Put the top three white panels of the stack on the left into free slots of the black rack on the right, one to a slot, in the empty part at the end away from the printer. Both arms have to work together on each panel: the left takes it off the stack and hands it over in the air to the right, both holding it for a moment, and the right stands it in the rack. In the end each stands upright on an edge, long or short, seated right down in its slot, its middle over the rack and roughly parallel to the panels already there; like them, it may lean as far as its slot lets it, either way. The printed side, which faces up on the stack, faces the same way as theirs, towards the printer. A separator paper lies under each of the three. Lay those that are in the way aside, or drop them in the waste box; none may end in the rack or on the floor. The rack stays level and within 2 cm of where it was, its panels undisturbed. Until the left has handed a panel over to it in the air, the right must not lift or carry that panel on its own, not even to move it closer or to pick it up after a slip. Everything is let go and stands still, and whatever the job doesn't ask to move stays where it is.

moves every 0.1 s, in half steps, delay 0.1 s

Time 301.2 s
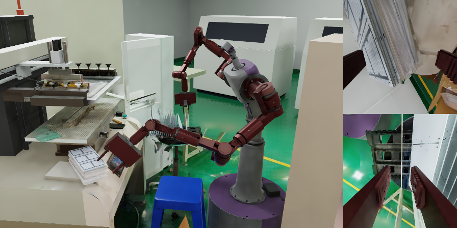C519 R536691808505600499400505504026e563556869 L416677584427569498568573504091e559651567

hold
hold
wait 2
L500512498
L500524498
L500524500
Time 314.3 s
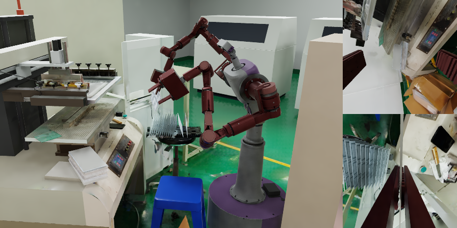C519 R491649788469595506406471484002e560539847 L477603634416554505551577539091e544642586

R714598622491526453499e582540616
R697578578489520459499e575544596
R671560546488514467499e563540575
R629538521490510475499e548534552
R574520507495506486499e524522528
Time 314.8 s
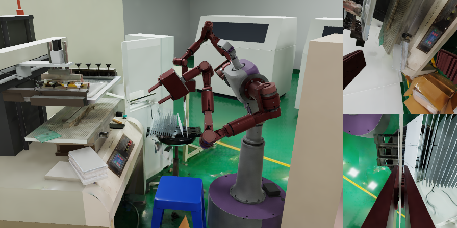C519 R540668808505600500400505501002e577548871 L477603634416554505551577539091e544642586

R526508502498502494499e507508511
R504502500
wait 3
R498514502e492502497
R492552503502502502499e465510491
R490596505504504502499e433524483
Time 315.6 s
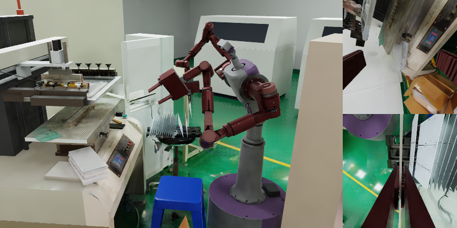C519 R542673808507600499400507503002e576552873 L477603634416553505551577539091e544642586

R498622504e413538478
R510626501500498498499e414546476
R520610495498496498499e427546479
R522572498e455534487
R512528499e484514497
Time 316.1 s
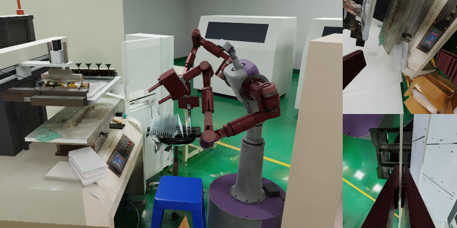C519 R545702807508600500400508503002e559560868 L477603634416553505551577539091e544642586

R504506500
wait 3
R498502500
R498504500
R498508500
R500510500
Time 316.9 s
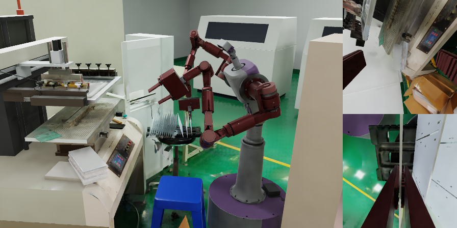C519 R545703808508600500400508503002e557562868 L477603634416553505551577539091e544642586

R500510500
R500506500
R500504500
R500506500
R500506500
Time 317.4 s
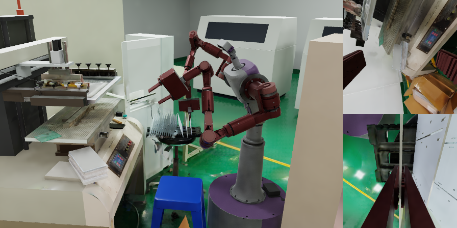C519 R545705808508600500400508503002e555563867 L477603634416553505551577539091e544642586

hold
R498504500
R496506500
R496502502
R496500502
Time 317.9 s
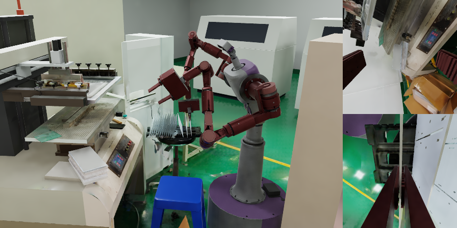C519 R544706807507600500400507503002e555563867 L477603634416553505551577539091e544642586

R498502500
R500504500
hold
R500504500
R500506500
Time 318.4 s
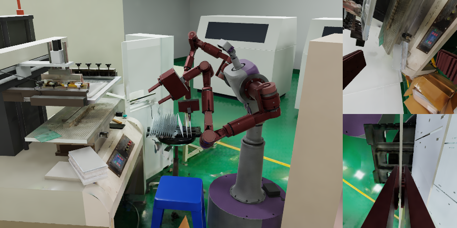C519 R544706807508600500400508503002e554564866 L477603634416553505551577539091e544642586

R500506500
R500506500
R500506500
R500506500
R500504500
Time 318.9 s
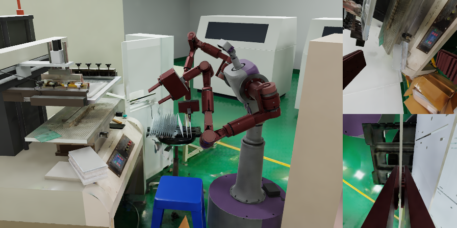C519 R544708807508600500400508503002e553564866 L477603634416553505551577539091e544642586

hold
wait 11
R500500500500500500540
R500500500500500500540
R500500500500500500522
hold
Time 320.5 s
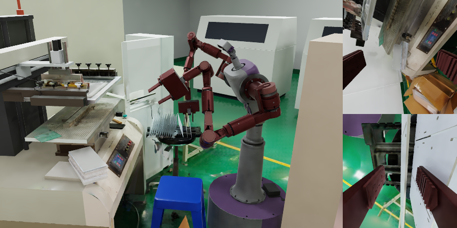C519 R544708807507600500400507503041e553565866 L477603634416553505551577539091e544642586

hold
hold
hold
hold
R500486500
R498470500
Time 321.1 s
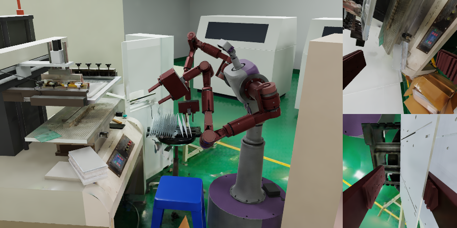C519 R543707808507600500400507503041e555563867 L477603634416553505551577539091e544642586

R494446500
R492426499
R488412499
R490408499
R490446497
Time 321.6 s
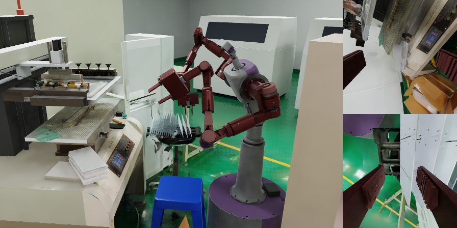C519 R541688808507600501400507503041e564557870 L477603634416553505551577539091e544642586

R496488498
hold
hold
hold
hold
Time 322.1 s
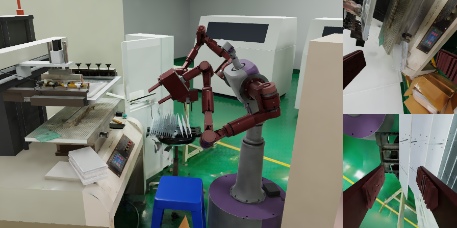C519 R540685807506600500400506504041e568555871 L477603634416553505551577539091e544642586

hold
hold
hold
hold
hold
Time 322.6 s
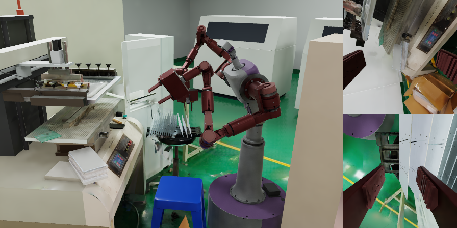C519 R540685807506600500400506504041e568555871 L477603634416553505551577539091e544642586

hold
hold
hold
hold
hold
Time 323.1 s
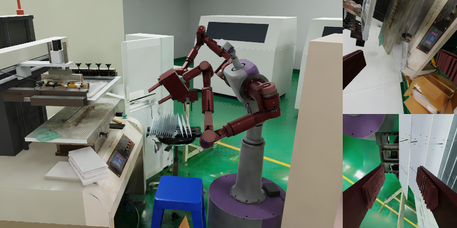C519 R540685807506600500400506504041e568555871 L477603634416553505551577539091e544642586

done
